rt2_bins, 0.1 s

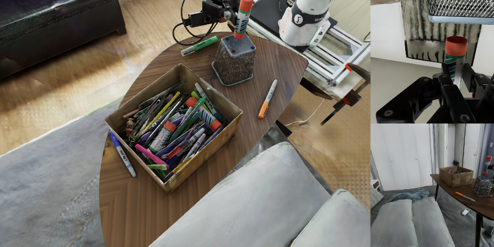R 436 2 179, 44 88 18, -89 45 0, 24. Camera 848 274 581, -30 -34 -89, -74 67 -1

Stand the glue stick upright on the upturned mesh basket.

0 128 128 128 128 129 128 255
